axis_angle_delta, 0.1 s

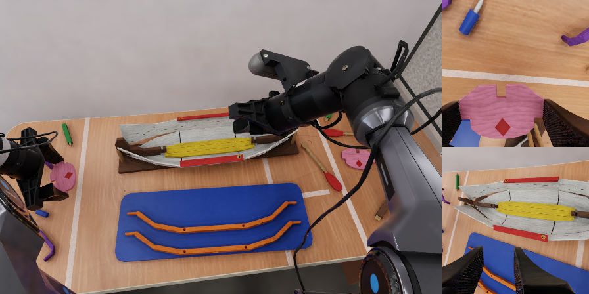R 301 -82 212, 35 52 -77, 19 -85 -49, 30. L 316 305 80, 17 -26 -95, 97 21 11, 79. Camera -31 6 646, 56 -7 -83, -12 -99 0

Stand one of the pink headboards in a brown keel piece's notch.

right rotation: 0.29 0.53 -0.79 0.1; gripper: 3.0
left position: 0.0 -7.7 2.2; rotation: -0.84 -0.51 -0.17 11.3; gripper: 6.6
